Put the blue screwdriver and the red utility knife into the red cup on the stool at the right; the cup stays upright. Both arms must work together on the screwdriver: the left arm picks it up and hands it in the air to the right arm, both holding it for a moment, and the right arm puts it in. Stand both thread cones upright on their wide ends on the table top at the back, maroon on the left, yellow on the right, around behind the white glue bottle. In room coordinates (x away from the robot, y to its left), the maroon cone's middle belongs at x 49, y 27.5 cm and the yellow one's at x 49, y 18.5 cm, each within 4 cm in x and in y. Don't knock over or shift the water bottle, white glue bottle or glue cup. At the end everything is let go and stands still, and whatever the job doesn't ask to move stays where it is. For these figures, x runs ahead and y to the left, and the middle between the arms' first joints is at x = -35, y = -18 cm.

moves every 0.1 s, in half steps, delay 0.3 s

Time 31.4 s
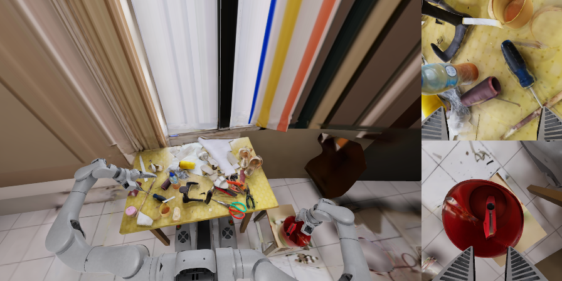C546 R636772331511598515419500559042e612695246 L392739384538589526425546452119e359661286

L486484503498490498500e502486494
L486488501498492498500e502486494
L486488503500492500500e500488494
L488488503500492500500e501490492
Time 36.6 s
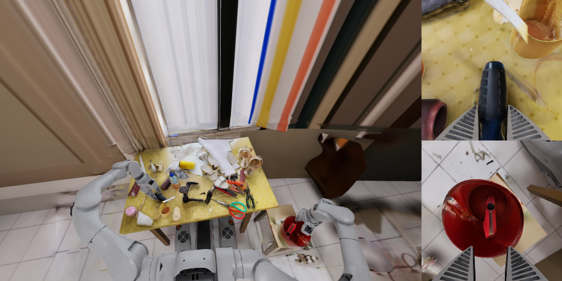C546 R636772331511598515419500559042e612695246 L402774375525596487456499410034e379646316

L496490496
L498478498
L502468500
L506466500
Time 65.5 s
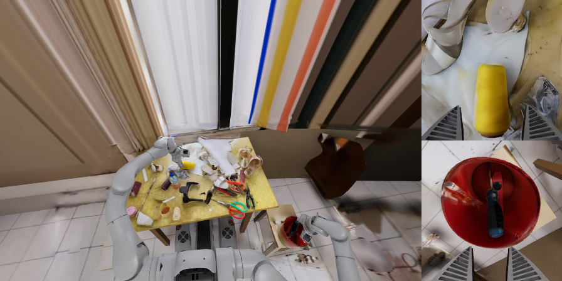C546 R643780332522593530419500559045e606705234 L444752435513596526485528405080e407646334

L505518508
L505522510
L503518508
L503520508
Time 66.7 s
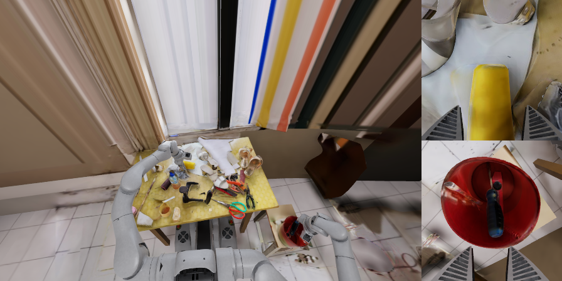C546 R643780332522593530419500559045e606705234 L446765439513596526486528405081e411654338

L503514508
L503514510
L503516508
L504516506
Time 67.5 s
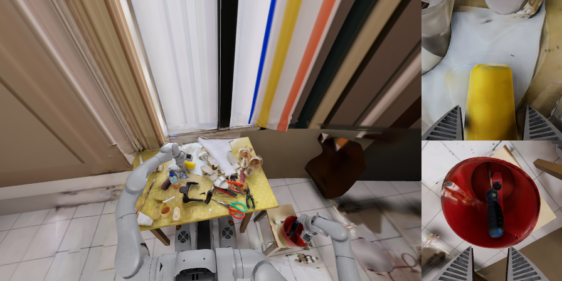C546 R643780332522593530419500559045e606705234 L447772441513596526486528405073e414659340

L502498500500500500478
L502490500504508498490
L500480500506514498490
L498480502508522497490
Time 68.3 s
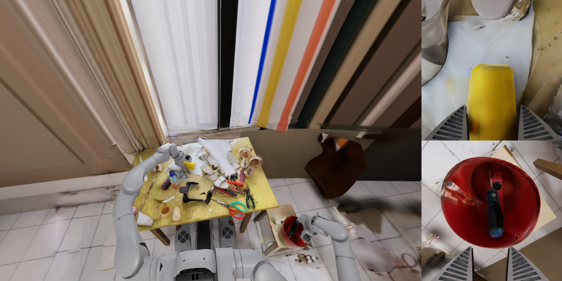C546 R643780332522593530419500559045e606705234 L447770440518594528474532409065e410658339

L496508500510526497490
L498506500506514498514
hold
hold
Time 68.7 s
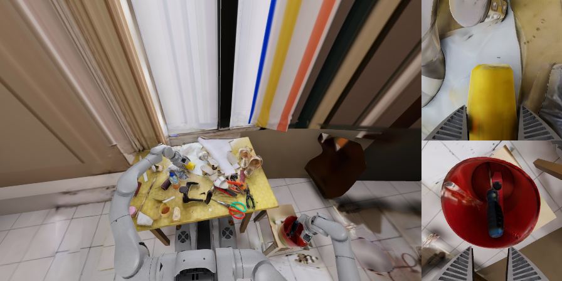C546 R643780332522593530419500559045e606705234 L447769440526592530457539418065e404659338

L498500502500500500491
L498500502500500500490
L500500502500500500495
hold
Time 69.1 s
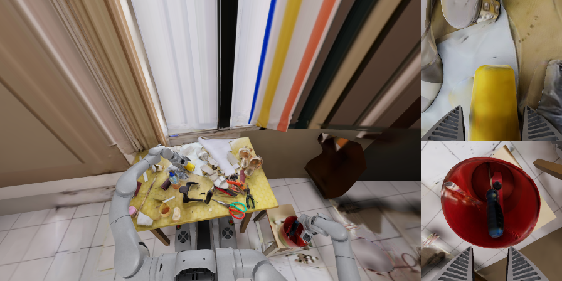C546 R643780332522593530419500559045e606705234 L447770440528591531453541422074e403660338

hold
hold
L498502500503494514500
L498504500506490530500
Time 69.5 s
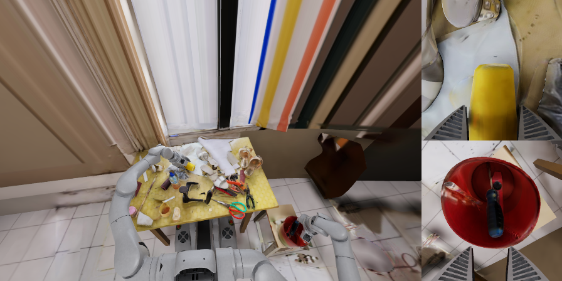C546 R643780332522593530419500559045e606705234 L447770441528591531453541422066e404660338

L497496508508486537500
L497492510509486537500
L495494508509488537500
L496494506509488537500
L497496508509486537500
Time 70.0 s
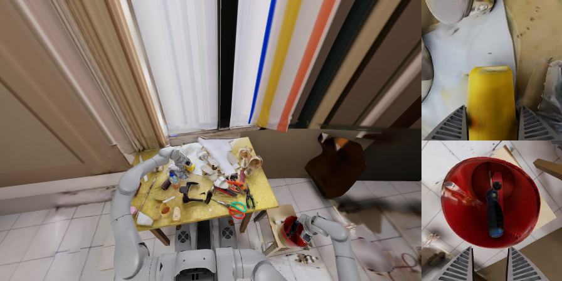C546 R643780332522593530419500558045e606705234 L447771440508593535450534420066e410655338

L500496506509486537500
L500500506509486537500
L500502504508488537500
L502504502508488535500
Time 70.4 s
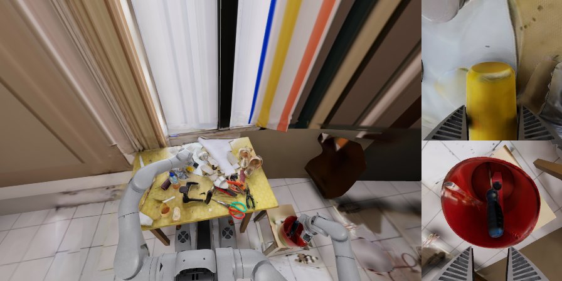C546 R643780332522593530419500558045e606705234 L446771441481590539449525418066e426654340

L504504502508488533500
L508504501507492521500
L510504499503496508500
L500502498502498502476
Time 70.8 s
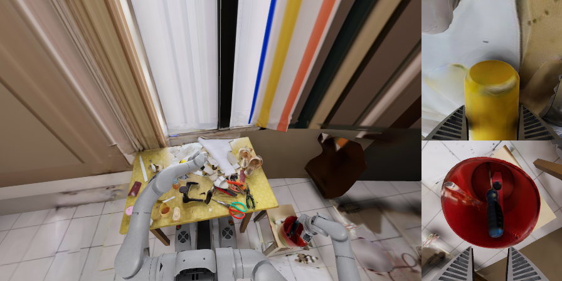C546 R643780332522593530419500558045e606705234 L444771442455580541451516414067e446662340

L498500498502498500476
L498500498500498500477
L498500498500498500478
L498500498500498500478
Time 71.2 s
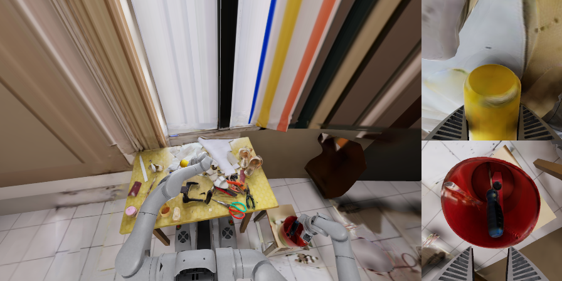C546 R643780332522593530419500558045e606705234 L445772442449575542451515414066e454669338

L498488498
L500476498
L500466502
L498464504
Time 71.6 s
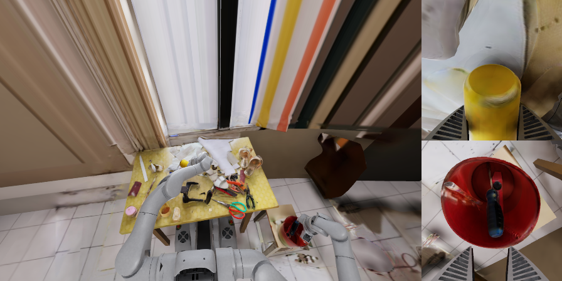C546 R643780332522593530419500558045e606705234 L445772441449575541452514414066e454668338

L498464502
L500464502
L500464502
L500464502
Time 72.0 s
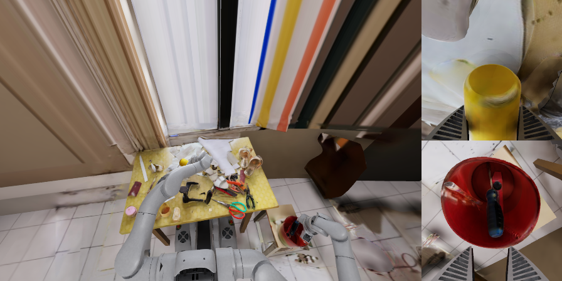C546 R643780332522593530419500558045e606705234 L445767441449575541452514413066e454665338

L500466502
L500466502
L502478502e507480492
L502490502e509488493
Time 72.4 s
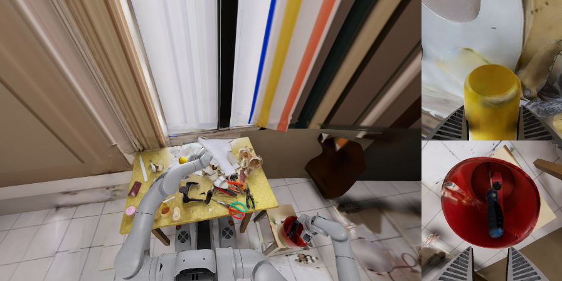C546 R643780332522593530419500558045e606705234 L445760441448575541452515413066e453661337

L506490506
L504494506
L504496504
L502496504
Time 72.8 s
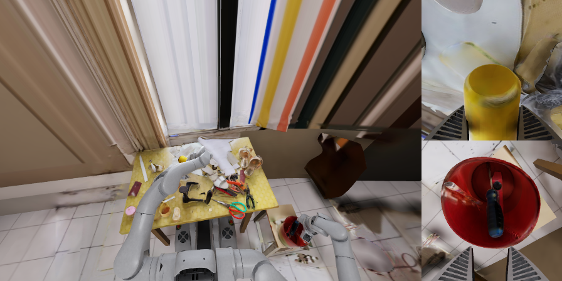C546 R643780332522593530419500558045e606705234 L445758441448575540453514413066e454658336

L502498502
hold
hold
hold
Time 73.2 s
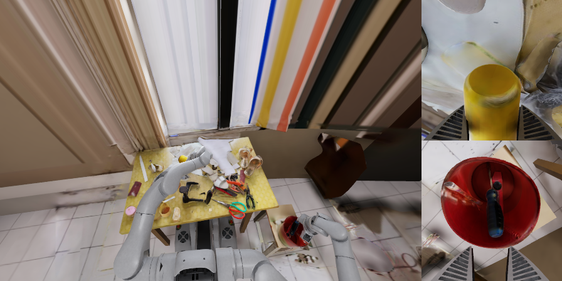C546 R643780332522593530419500558045e606705234 L445757441448575541452514413066e453658336

hold
L502504502501496492490e488496503
L503512508500484470490e463494511
L497518518502466444490e430496521
L473508536505448424490e402498525
L436492554508432414490e380504522
L391472569512424413490e367510515
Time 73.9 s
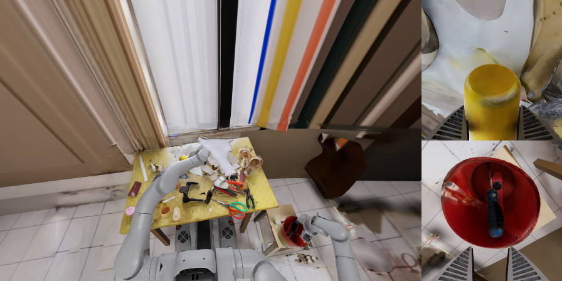C546 R643780332522593530419500558045e606705234 L448758443459583538461521410066e448657338

L347468566514420419490e363512503
L324462556513424431490e374514491
L335474535510438449490e401516487
L381496512504460470490e437512488
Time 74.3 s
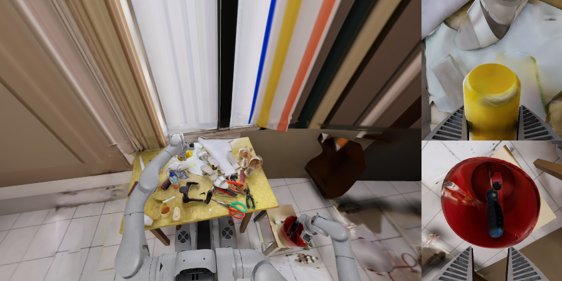C546 R643780332522593530419500558045e606705234 L443754453496594534512534407066e429657341

L442506498501482488490e472506494
L482510493498494498490
L494498498
hold
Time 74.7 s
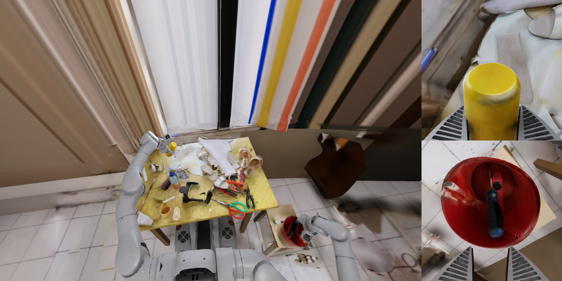C546 R643780332522593530419500558045e606705234 L415746462516588545560528425066e409659339

L496502496
L498502496
L498502496
L496502498
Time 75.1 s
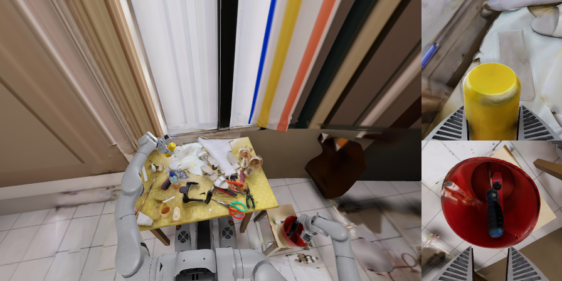C546 R643780332522593530419500558045e606705234 L413747462516588545562527426066e409659339

L496502498
hold
hold
L498504504502498496490e498504500
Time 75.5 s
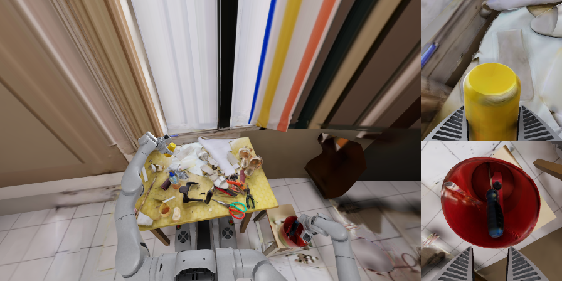C546 R643780332522593530419500558045e606705234 L413747462516588545562526426066e409659339

L499512512505496490490e484512499
L502516528511492481490e464526494
L492538532516484473490e447538488
L478542535518478467490e433542481
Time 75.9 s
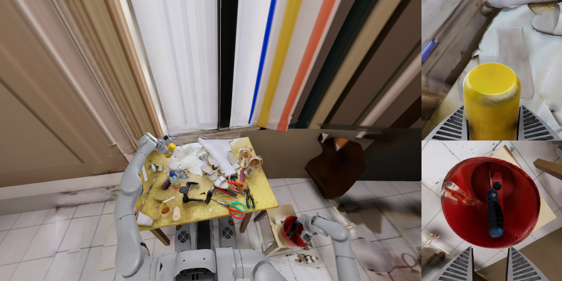C546 R643780332522593530419500558045e606705234 L413748462517587546564526428066e407660339

L453526537520472465490e430546475
L432524531520464465490e426548467
L410518524520460469490e429544461
L399512515518460473490e437538460
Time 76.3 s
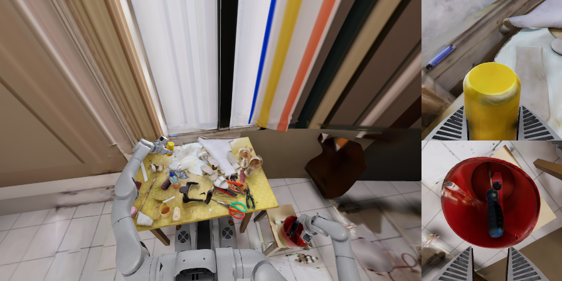C546 R643780332522593530419500558045e606705234 L410752470526577559578519440066e397666336

L399506507514462477490e448532462
L414504500509470483490e462524469
L446506498507482490490e477516480
L480502501504492494490e491508491
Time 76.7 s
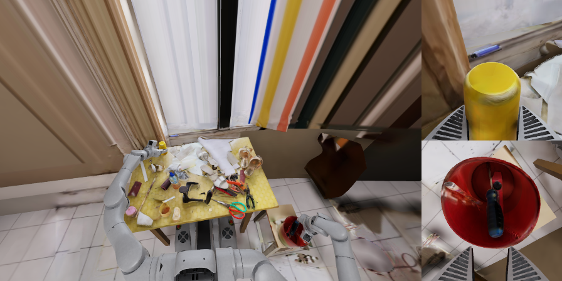C546 R643780332522593530419500558045e606705234 L392754474522563575594507467065e385674329

L500496504
L502494504
L502494504
L504494506
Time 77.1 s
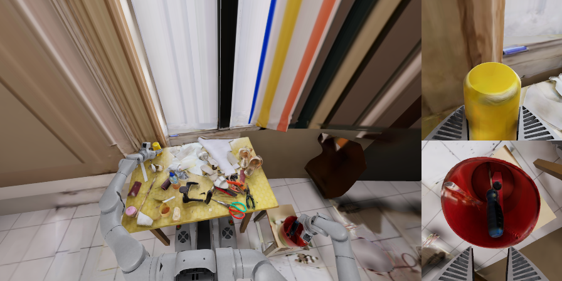C546 R643780332522593530419500558045e606705234 L383755474517559579598501478065e380676326

L504494506
L502498502
hold
hold
hold
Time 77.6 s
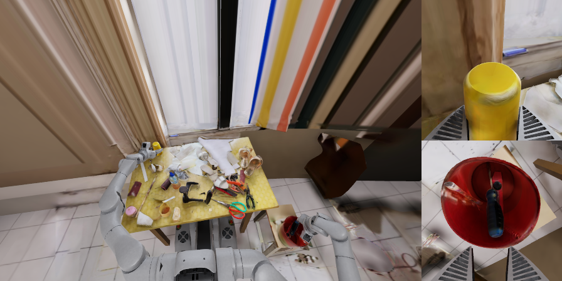C546 R643780332522593530419500558045e606705234 L383755474517559579598501478065e380676326

hold
L500512502
L500524504
L502522502
L504522502
L502526502
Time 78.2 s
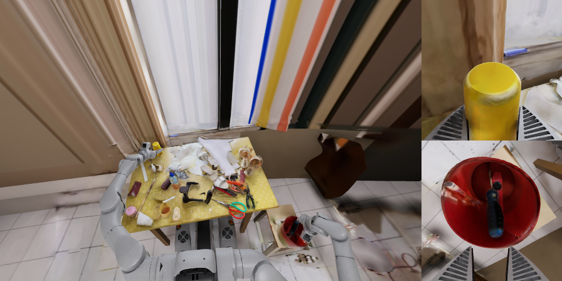C546 R643780332522593530419500558045e606705234 L383756475517558580598501479065e380677326

L502524502
L502518500
L502516500
L500516500
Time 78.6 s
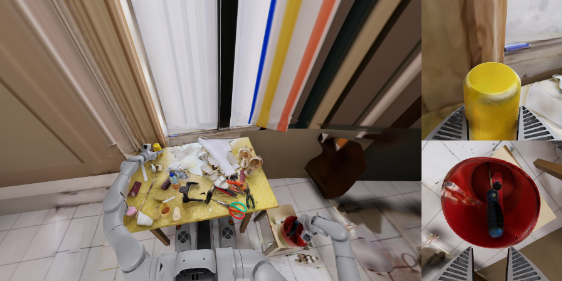C546 R643780332522593530419500558045e606705234 L383760475517558580598500479065e382680328

L500514500
L502508500500502502516
L502504498500502502516
L502500498500500502514
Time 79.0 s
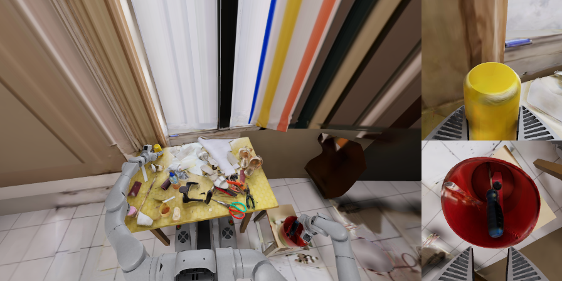C546 R643780332522593530419500558045e606705234 L383763476517558580598500479065e384681329

hold
hold
hold
hold
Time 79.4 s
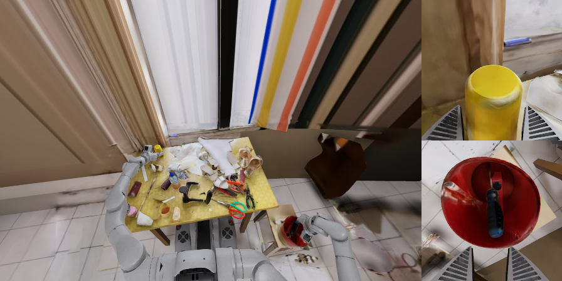C546 R643780332522593530419500558045e606705234 L383764476517558580598501479079e384681329

L500492498
L500480496
L496470494
L494468494
